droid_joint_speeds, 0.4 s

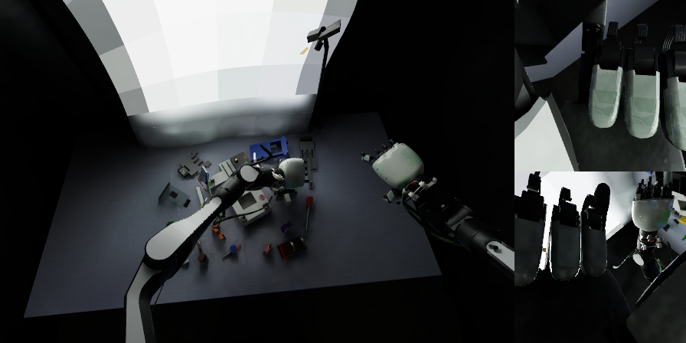R joints -65 -21 55 1 55 -54, 440 -356 249, 11 54 -84, -87 -36 -35, 95, tips 45 138 66, 54 16 78, 21 75 0, 32 74 -16, 44 72 -32. L joints 18 -112 116 112 -33 2, 548 -121 72, 2 0 -100, 12 -99 0, 60, tips 36 -115 69, 39 -33 78, 16 -76 5, 30 -74 -7, 46 -73 -20. Camera 135 9 953, 45 -5 -89, -11 -99 0

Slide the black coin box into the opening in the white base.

[0.00, 0.00, 0.00, 0.00, 0.00, 0.00, 0.00, 0.000, 0.000, 0.000, 0.000, 0.000, 0.000, 0.000, 0.000, 0.000, 0.000, 0.000, 0.000, 0.000, 0.000, 0.000, -0.02, 0.04, -0.41, -0.17, 1.12, -0.18, 0.84, 0.000, 0.000, 0.000, 0.000, 0.000, 0.000, 0.000, 0.000, 0.000, 0.000, 0.000, 0.000, 0.000, 0.000, 0.000]
